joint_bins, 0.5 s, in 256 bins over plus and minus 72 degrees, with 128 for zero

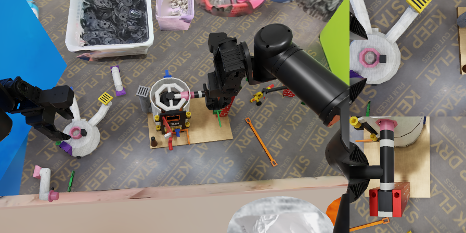R joints -103 -24 106 -58 -179 64 -71, 523 -126 153, 1 2 -100, 12 -99 -2, 21. L joints -106 69 -111 -99 24 26 -70, 463 335 109, 0 -26 -97, -100 -3 1, 61. Camera 146 3 873, 42 0 -91, 0 -100 0

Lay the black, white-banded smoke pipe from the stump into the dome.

130 130 125 127 127 126 125 0 128 128 128 128 128 128 128 166
